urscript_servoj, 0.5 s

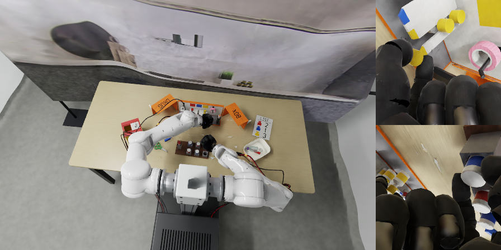R joints -86 -44 40 -108 -88 0 7, 359 -76 50, 8 5 -100, -86 -51 -10, 20, tips -36 -147 185, -19 -170 182, -25 -129 97, -21 -133 86, 2 -125 79. L joints 42 -75 -17 -67 112 -30 4, 529 -52 71, 40 19 -89, 33 -94 -5, 12, tips -28 137 199, -11 153 190, -20 121 109, -9 124 99, 0 122 84. Camera -181 10 1372, 46 3 -89, 10 -100 1
servoj([-1.5006, -0.7672, 0.6966, -1.8813, -1.5413, 0.0000, 0.1155]) # right
rq_move(202) # right
set_thumb([-0.036, -0.147, 0.185]) # right
set_index([-0.019, -0.170, 0.182]) # right
set_middle([-0.025, -0.129, 0.097]) # right
set_ring([-0.021, -0.133, 0.086]) # right
set_little([0.002, -0.125, 0.079]) # right
servoj([0.7268, -1.3057, -0.2991, -1.1719, 1.9480, -0.5154, 0.0767]) # left
rq_move(222) # left
set_thumb([-0.028, 0.137, 0.199]) # left
set_index([-0.011, 0.153, 0.190]) # left
set_middle([-0.020, 0.121, 0.109]) # left
set_ring([-0.009, 0.124, 0.099]) # left
set_little([0.000, 0.122, 0.084]) # left

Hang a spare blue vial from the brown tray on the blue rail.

rq_move(255) # right
servoj([0.6983, -1.3388, -0.2937, -1.0918, 1.9575, -0.5074, 0.1238]) # left
rq_move(255) # left
set_thumb([-0.028, 0.136, 0.199]) # left
set_index([-0.011, 0.154, 0.190]) # left
